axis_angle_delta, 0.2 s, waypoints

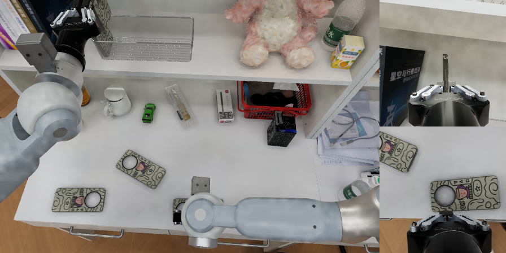R 326 10 50, 14 17 -98, 1 -99 -17, 0. L 686 250 533, 100 5 1, 5 -99 13, 10. Camera 170 -18 922, 48 4 -88, 8 -100 0

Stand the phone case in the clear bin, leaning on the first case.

right rotation: 0.95 -0.28 0.13 0.1
left position: 0.1 0.2 -4.1; rotation: 0.35 0.89 0.27 0.8; gripper: 0.0
